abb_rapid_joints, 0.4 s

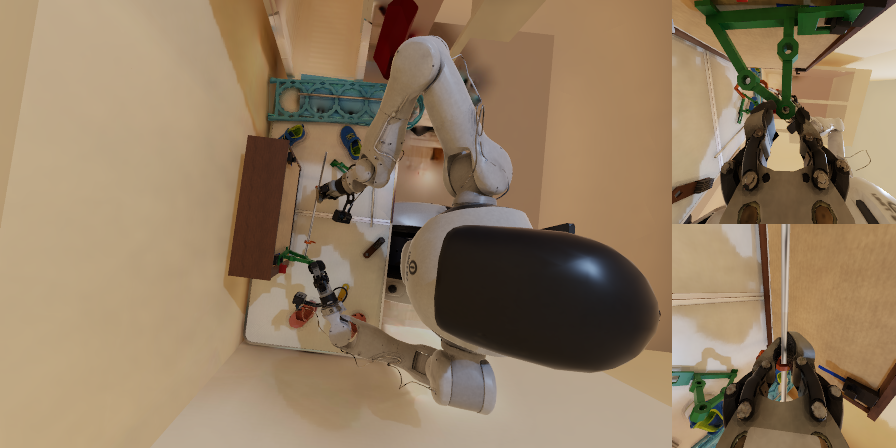R joints 36 -41 -71 -129 -62 25 31, 403 -186 216, 68 30 -67, 70 1 72, 7. L joints 92 -72 -79 -99 -18 -2 -49, 387 59 243, 49 -87 -3, 8 1 100, 25. Camera 323 -55 1189, 1 -4 -100, -99 -12 0
T_ROB_R: MoveAbsJ [35.7,-40.6,-70.8,-129.2,-61.7,25.4,30.8], vmax, fine, tool0;
T_ROB_R: g_MoveTo 6.8;
T_ROB_L: MoveAbsJ [91.6,-72.3,-79.2,-98.9,-18.2,-2.4,-48.8], vmax, fine, tool0;
T_ROB_L: g_MoveTo 25.1;

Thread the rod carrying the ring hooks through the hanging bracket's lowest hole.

T_ROB_R: MoveAbsJ [32.4,-42.0,-68.8,-128.7,-61.6,28.1,31.8], vmax, fine, tool0;
T_ROB_R: g_MoveTo 0.0;
T_ROB_L: g_MoveTo 11.8;
